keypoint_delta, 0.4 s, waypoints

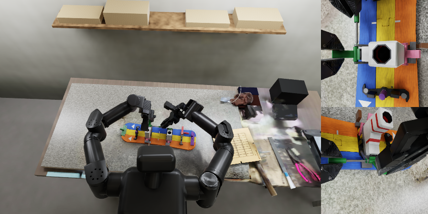R 14 1281 637, -62 78 -13, 12 25 96, 10. L -79 1255 671, 4 98 20, -99 1 13, 15. Camera 1344, 0 85 53, 100 0 0

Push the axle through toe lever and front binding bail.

R495500500500503510497497490 L500501500514500498484501502
